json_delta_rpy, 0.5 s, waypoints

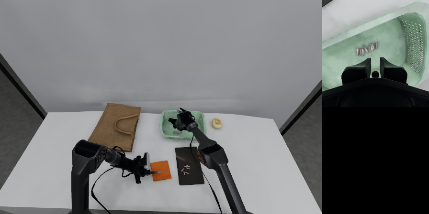R 564 -78 72, 34 13 -93, 36 90 26, 15. L 281 92 39, 8 -60 -79, 99 10 2, 13. Camera -89 -12 989, 67 4 -74, 4 -100 -2

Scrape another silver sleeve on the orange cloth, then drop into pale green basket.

{"right": {"position": {"x": -122.5, "y": -46.1, "z": 29.0}, "rotation": {"roll": 0.4, "pitch": 13.9, "yaw": -28.4}}, "left": {"position": {"x": 0.1, "y": 0.3, "z": -0.2}, "grip": 0.00}}
